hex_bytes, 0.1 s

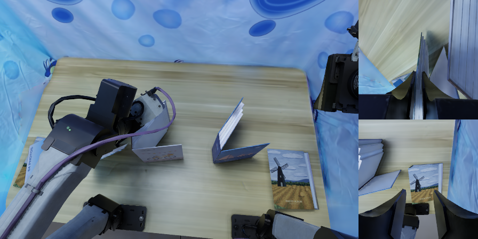R 296 416 195, 5 88 46, 99 -1 -10, 42. L -191 549 203, -2 86 51, 56 44 -70, 9. Camera 723, -4 93 37, 100 4 0

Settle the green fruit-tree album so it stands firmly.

8008008008008008008307D87EA7C17FE8547EFFFF
